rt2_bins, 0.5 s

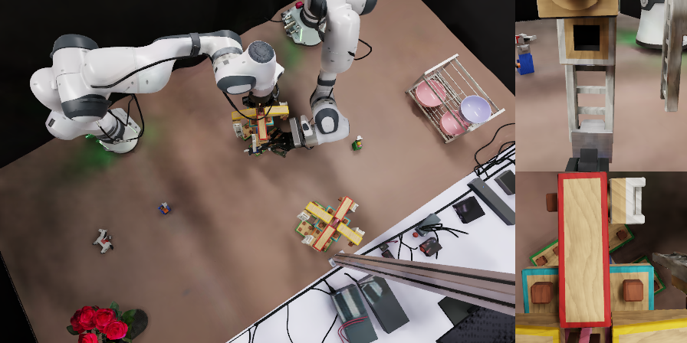R 313 31 286, 0 0 -100, 44 90 0, 6. L 408 -4 115, -39 -88 -28, -91 41 -3, 13. Camera 724 -233 1329, -19 12 -97, 53 85 0

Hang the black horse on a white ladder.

0 128 128 128 128 128 128 255 129 128 129 128 128 128 255
